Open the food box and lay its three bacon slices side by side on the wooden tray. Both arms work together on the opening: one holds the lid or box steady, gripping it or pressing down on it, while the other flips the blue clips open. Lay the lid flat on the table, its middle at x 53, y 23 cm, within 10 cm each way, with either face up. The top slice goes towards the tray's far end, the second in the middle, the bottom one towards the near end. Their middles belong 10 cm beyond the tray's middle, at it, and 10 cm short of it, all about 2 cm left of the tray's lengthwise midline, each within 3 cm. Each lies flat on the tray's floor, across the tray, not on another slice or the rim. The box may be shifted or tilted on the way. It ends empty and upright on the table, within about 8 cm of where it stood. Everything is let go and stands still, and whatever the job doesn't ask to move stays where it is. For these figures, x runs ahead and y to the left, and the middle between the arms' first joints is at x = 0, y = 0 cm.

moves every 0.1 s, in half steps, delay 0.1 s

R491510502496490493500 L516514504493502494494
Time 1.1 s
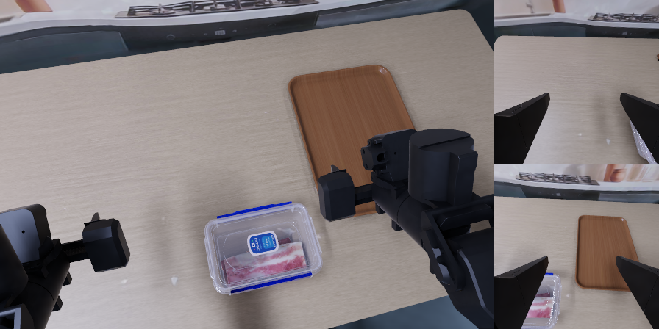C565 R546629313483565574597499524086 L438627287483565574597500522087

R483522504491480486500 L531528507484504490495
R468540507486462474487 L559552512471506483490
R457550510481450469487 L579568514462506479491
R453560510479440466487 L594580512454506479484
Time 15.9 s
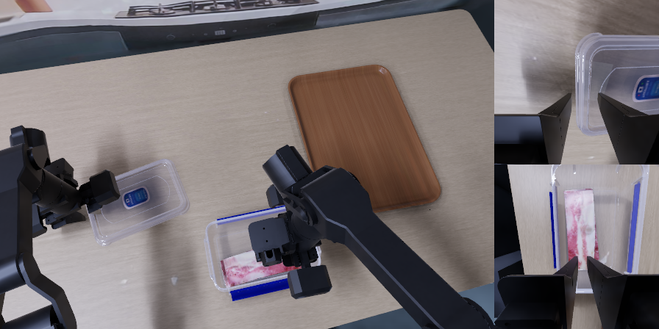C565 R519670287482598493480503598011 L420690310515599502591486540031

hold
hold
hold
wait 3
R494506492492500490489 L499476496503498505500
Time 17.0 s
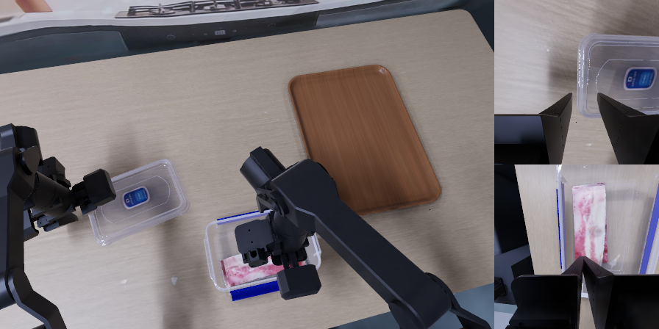C565 R517673284498598481480518596000 L418679306506599509589490544030

R497568479494498488500 L428426420521482525500
R501560488 L438446430516486520500
R502540492 L448452443514488518500
R501526496 L466468461509492512500
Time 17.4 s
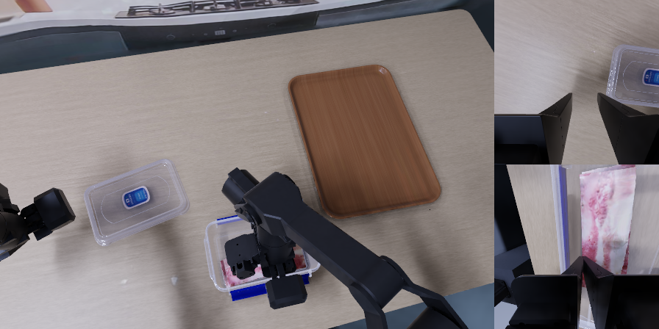C565 R516684280507597476480525595000 L405665292489597522585498553030

R501524496 L475478474506494508500
R502514499 L489490487
R500506498 L499496498
R499502506500500500516
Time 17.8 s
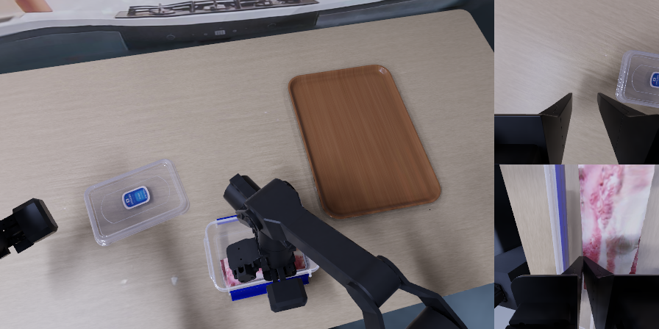C565 R517687279507597476480525595000 L401661287483595525583500556030

R497498514500500500516
R495498519500500500531
R495498521500500498524
R497500512500500500515
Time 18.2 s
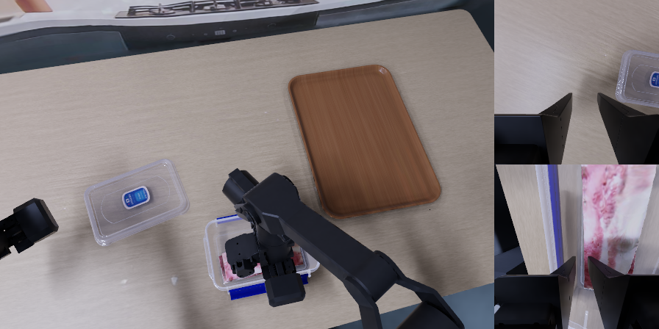C565 R516686283507597476481525595026 L401661287483595526583500556030

R500504502498500500506
R500498498
R503490497
R495488513508500502525
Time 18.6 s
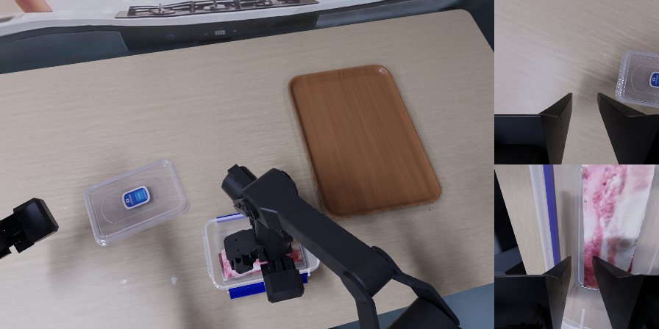C565 R516686283507597476481525595029 L401661287483595526583500556030

R487488528514500503521
R484490535518502504532
R484492535518500504520
R491496521510500502511
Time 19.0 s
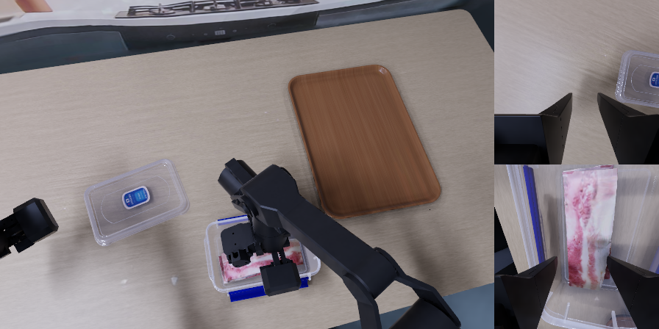C565 R513684289505599486480515597078 L401661287483595526583500556030

R497496505
hold
hold
hold
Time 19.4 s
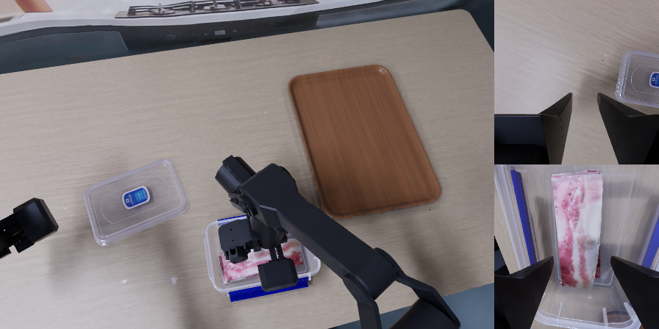C565 R513684290505599488480513597073 L401661287483595526583500556030

hold
R491510496
R479518491502498500500
R482522488
R485518492
R495518497
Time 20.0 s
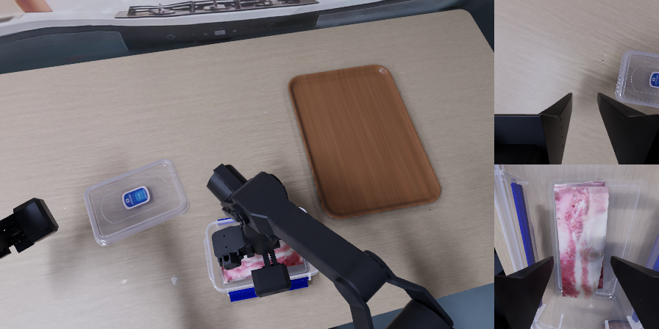C565 R510687288505599488479512597073 L401661287483595526583500556030

R498516500
R499510504504498501500
R498500508510498502500
R500496508514500503500
